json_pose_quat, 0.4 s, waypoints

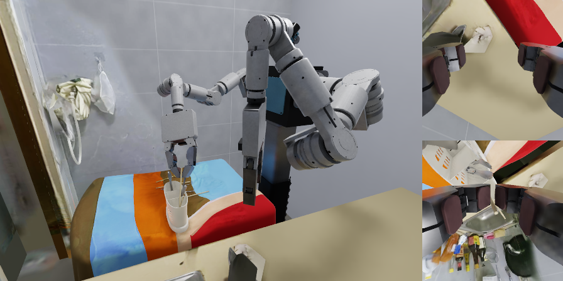R 610 180 196, 9 57 -82, -81 53 27, 17. L 441 441 259, -7 -4 -100, -66 -75 7, 102. Camera 759 927 631, -32 -88 -34, -94 34 0
{"right": {"position": [0.610, 0.180, 0.196], "rotation": [0.174, -0.421, 0.856, 0.245], "gripper": 0.017}, "left": {"position": [0.441, 0.441, 0.259], "rotation": [0.030, 0.934, -0.355, -0.024], "gripper": 0.102}}

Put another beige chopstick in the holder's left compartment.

{"right": {"position": [0.609, 0.180, 0.185], "rotation": [0.174, -0.424, 0.857, 0.238], "gripper": 0.016}, "left": {"position": [0.441, 0.444, 0.259], "rotation": [0.030, 0.935, -0.354, -0.023], "gripper": 0.101}}
